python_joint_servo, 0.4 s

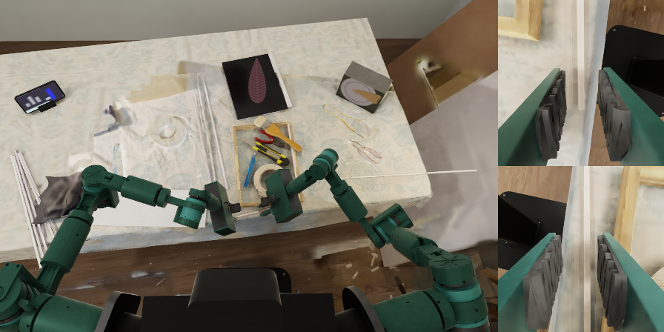R joints -66 81 69 -97 46 100 -55, 328 -75 29, -12 48 -87, 97 23 -1, 23. L joints 17 83 4 -97 -64 72 -32, 307 35 26, 6 -25 -97, -97 -24 0, 22. Camera 2 -15 1155, 40 -1 -92, -1 -100 1
right.servo_j([-1.159, 1.416, 1.203, -1.699, 0.798, 1.748, -0.954])
right.gripper.move(0.023)
left.servo_j([0.303, 1.457, 0.076, -1.697, -1.115, 1.262, -0.566])
left.gripper.move(0.022)

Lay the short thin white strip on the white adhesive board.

right.servo_j([-1.162, 1.416, 1.203, -1.684, 0.795, 1.735, -0.966])
right.gripper.move(0.022)
left.servo_j([0.311, 1.457, 0.084, -1.694, -1.102, 1.255, -0.566])
left.gripper.move(0.021)
